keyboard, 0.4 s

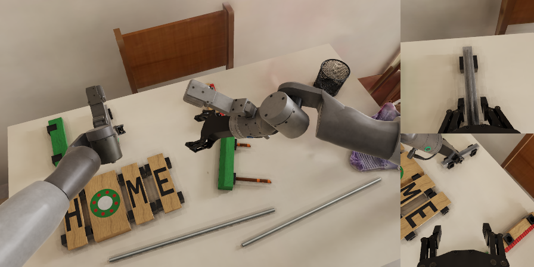R -13 634 399, -65 69 31, 29 -15 94, 66. L -270 784 498, -22 74 63, 94 0 33, 27. Camera 811, 0 85 53, 100 0 0

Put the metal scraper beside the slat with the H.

R> x1 L> r10 x27
